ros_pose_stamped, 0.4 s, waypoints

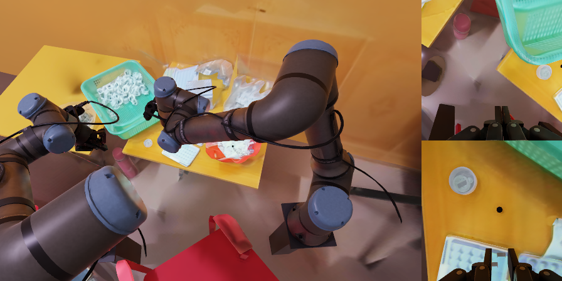R 396 113 39, 1 8 -100, 93 -38 -2, 22. L 310 360 125, 10 -29 -95, 32 -90 30, 4. Camera -193 -28 964, 52 -2 -86, -6 -100 -1
right_pose: {position: {x: 0.3962, y: 0.1130, z: 0.0391}, orientation: {x: -0.830, y: -0.557, z: -0.026, w: 0.029}}
right_gripper: {position: 0.0225}
left_pose: {position: {x: 0.3095, y: 0.3597, z: 0.1249}, orientation: {x: 0.973, y: 0.170, z: 0.026, w: 0.152}}
left_gripper: {position: 0.0037}

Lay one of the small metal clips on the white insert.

right_pose: {position: {x: 0.3962, y: 0.1049, z: 0.0368}, orientation: {x: -0.844, y: -0.536, z: -0.003, w: 0.000}}
right_gripper: {position: 0.0224}
left_pose: {position: {x: 0.3094, y: 0.3596, z: 0.1248}, orientation: {x: 0.973, y: 0.170, z: 0.026, w: 0.152}}
left_gripper: {position: 0.0041}
